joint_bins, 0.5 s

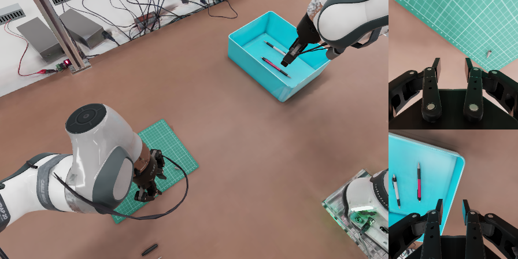R joints 5 -11 -10 -152 3 152 152, 460 -558 183, 19 5 -98, -35 94 -2, 32. L joints -46 35 -7 -103 -15 139 -84, 365 -32 77, -16 -18 -97, 69 -72 2, 39. Camera 153 -4 764, 39 -26 -88, -55 -84 0

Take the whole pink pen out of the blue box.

117 143 120 145 132 126 125 95 126 151 128 167 137 109 136 115
